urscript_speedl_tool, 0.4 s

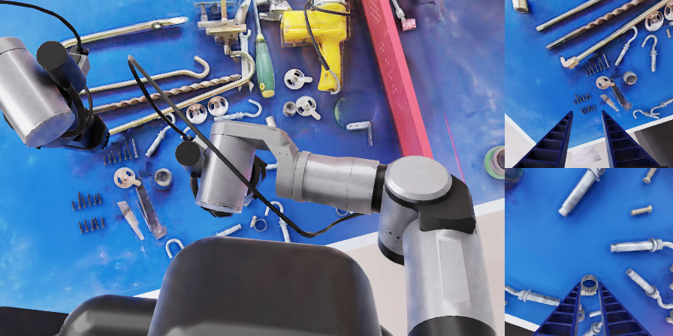R -19 1146 127, -1 100 0, 65 0 76, 25. L -273 992 190, 0 100 0, 99 0 -17, 40. Camera 1162, 0 99 15, 100 0 0

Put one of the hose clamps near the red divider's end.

speedl(in_tool([-0.003, 0.000, -0.017, 0.01, -0.01, -0.01]), a=5) # right
rq_move(255) # right
speedl(in_tool([0.000, 0.000, 0.000, 0.00, 0.00, 0.00]), a=5) # left
rq_move(156) # left
